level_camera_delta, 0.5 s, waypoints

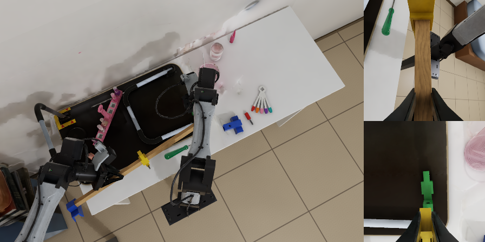R 41 1107 381, -20 93 29, 90 6 42, 12. L -211 1039 92, 80 60 -2, 44 -61 -66, 16. Camera 1249, 0 97 26, 100 0 0

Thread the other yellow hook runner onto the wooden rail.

R546427475544486518496 L500500500500500500484
